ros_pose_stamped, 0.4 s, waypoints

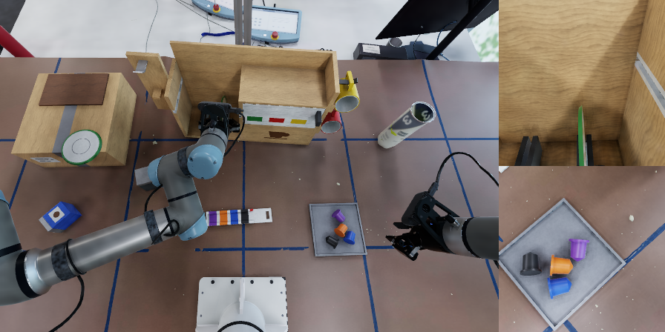R 237 -422 153, 11 13 -98, 75 -66 0, 43. L 629 61 111, 78 -7 -62, -9 -100 0, 17. Camera 196 -10 811, 34 -2 -94, -2 -100 2
right_pose: {position: {x: 0.2369, y: -0.4224, z: 0.1531}, orientation: {x: -0.907, y: -0.412, z: -0.080, w: 0.037}}
right_gripper: {position: 0.0432}
left_pose: {position: {x: 0.6293, y: 0.0609, z: 0.1109}, orientation: {x: 0.899, y: -0.043, z: 0.436, w: 0.019}}
left_gripper: {position: 0.0171}

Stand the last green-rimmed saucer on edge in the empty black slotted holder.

right_pose: {position: {x: 0.2371, y: -0.4225, z: 0.1531}, orientation: {x: -0.907, y: -0.412, z: -0.080, w: 0.037}}
right_gripper: {position: 0.0431}
left_pose: {position: {x: 0.5565, y: 0.0826, z: 0.1564}, orientation: {x: 0.897, y: -0.062, z: 0.438, w: -0.007}}
left_gripper: {position: 0.0166}
